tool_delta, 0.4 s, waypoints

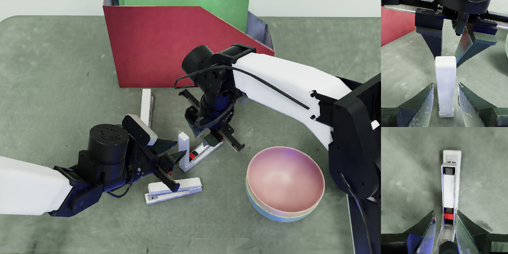R 22 628 462, -18 98 10, 65 19 -73, 19. L -30 604 418, 69 42 59, 65 0 -76, 27. Camera 691, 0 78 62, 100 0 0

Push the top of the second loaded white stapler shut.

R507510460493499519499 L509500509501500499499
